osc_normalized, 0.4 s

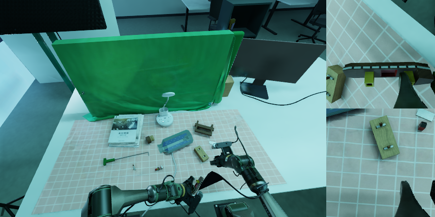R 227 -279 159, 41 3 -91, 8 -100 0, 30. L 108 -111 92, 14 -53 -83, -62 61 -49, 31. Camera -42 31 916, 66 -4 -75, -8 -100 -2

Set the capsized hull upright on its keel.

[0.000, 0.000, 0.000, 0.000, 0.000, 0.000, 0.41, 0.172, 0.265, -0.013, 0.322, -0.280, -0.103, 0.63]
